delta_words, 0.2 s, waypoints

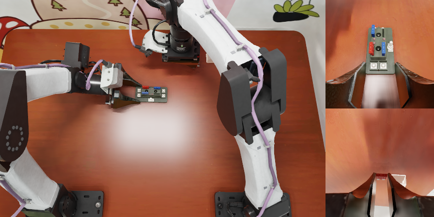R 87 635 301, 4 100 -8, 5 8 100, 18. L -77 657 211, 97 24 -3, -2 -2 -100, 48. Camera 675, 0 97 24, 100 0 0

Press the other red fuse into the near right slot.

R right 13 up 37 near 45 tipaway 4 cw 7 tipleft 8 close 14 L right 2 near 2 cw 1 tipleft 1 close 10
